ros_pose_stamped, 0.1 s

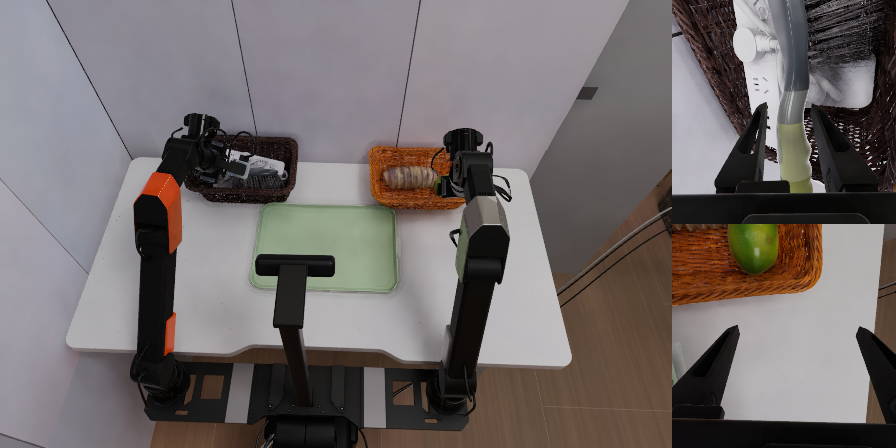R 418 -374 175, 44 -28 -85, -7 -96 28, 95. L 531 254 117, 57 -8 -82, -78 25 -57, 34. Camera -305 -75 1090, 56 1 -83, 3 -100 0
right_pose: {position: {x: 0.4176, y: -0.3739, z: 0.1746}, orientation: {x: 0.963, y: -0.003, z: 0.229, w: 0.144}}
right_gripper: {position: 0.0953}
left_pose: {position: {x: 0.5313, y: 0.2542, z: 0.1173}, orientation: {x: -0.573, y: 0.761, z: -0.215, w: 0.213}}
left_gripper: {position: 0.0345}

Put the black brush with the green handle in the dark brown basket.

right_pose: {position: {x: 0.4176, y: -0.3736, z: 0.1747}, orientation: {x: 0.962, y: -0.003, z: 0.229, w: 0.145}}
right_gripper: {position: 0.0968}
left_pose: {position: {x: 0.5049, y: 0.2575, z: 0.1488}, orientation: {x: -0.574, y: 0.759, z: -0.216, w: 0.218}}
left_gripper: {position: 0.0370}
